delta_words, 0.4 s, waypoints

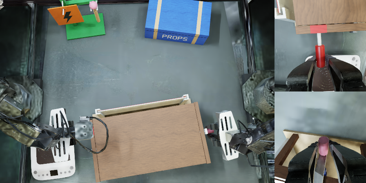R 242 887 49, -25 95 21, 16 26 -95, 19. L -214 830 37, 25 97 4, 14 1 -99, 16. Camera 949, -1 98 21, 100 1 0

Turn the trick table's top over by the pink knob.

R left 4 up 6 away 26 tipaway 0 close 12 L close 10
